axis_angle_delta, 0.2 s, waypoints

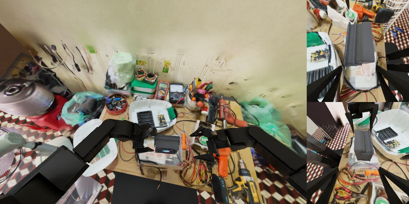R 325 -170 161, -5 81 -58, 98 -7 -19, 98. L 351 24 130, -9 -68 -72, -100 5 8, 82. Base. Camera 214 26 720, 53 -1 -85, 0 -100 1

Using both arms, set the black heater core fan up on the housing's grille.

right position: 0.4 -0.1 0.3; rotation: 0.77 0.52 -0.38 1.3; gripper: 10.0
left position: -0.2 -0.8 -0.4; rotation: -0.48 0.85 -0.20 0.3; gripper: 8.3
